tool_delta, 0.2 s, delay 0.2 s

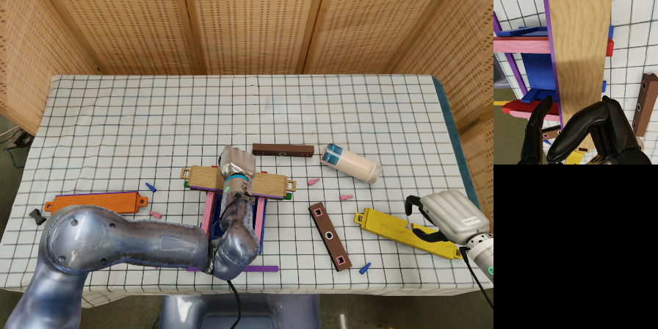R 364 648 123, -49 87 -8, -19 -1 98, 29, tips -22 99 109, -40 124 135, -40 85 90, -52 87 72, -66 87 59. L -28 698 235, 14 97 -17, 14 15 98, 70, tips 20 86 124, 38 143 139, 33 85 81, 45 87 64, 61 89 53. Camera 850, -1 93 38, 100 1 0

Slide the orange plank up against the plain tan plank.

R500500500500500500505t500500500i500499500 L497498485500500500507t500500500i500500500
